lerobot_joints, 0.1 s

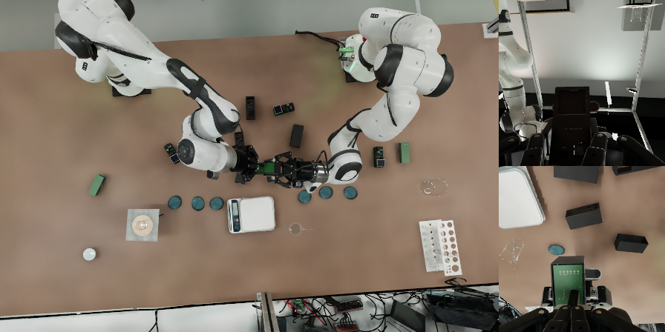R joints 71 11 -28 -114 52 145 104, 451 13 297, 6 61 -79, -99 10 0, 0. L joints -15 36 -9 -119 -109 87 -25, 462 40 267, -9 -95 30, 100 -9 0, 41. Camera 584 -39 1525, -11 1 -99, 7 100 0
{"right_j1.pos": 70.8, "right_j2.pos": 11.4, "right_j3.pos": -27.6, "right_j4.pos": -114.1, "right_j5.pos": 52.1, "right_j6.pos": 144.8, "right_j7.pos": 104.1, "right_grip.pos": 0, "left_j1.pos": -15.4, "left_j2.pos": 35.6, "left_j3.pos": -9.4, "left_j4.pos": -118.7, "left_j5.pos": -108.9, "left_j6.pos": 87.2, "left_j7.pos": -24.7, "left_grip.pos": 47}

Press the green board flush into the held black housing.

{"right_j1.pos": 70.5, "right_j2.pos": 13.8, "right_j3.pos": -27.5, "right_j4.pos": -111.8, "right_j5.pos": 52.4, "right_j6.pos": 144.4, "right_j7.pos": 104.2, "right_grip.pos": 0, "left_j1.pos": -15.5, "left_j2.pos": 35.4, "left_j3.pos": -9.6, "left_j4.pos": -118.7, "left_j5.pos": -109.0, "left_j6.pos": 87.3, "left_j7.pos": -24.8, "left_grip.pos": 1}
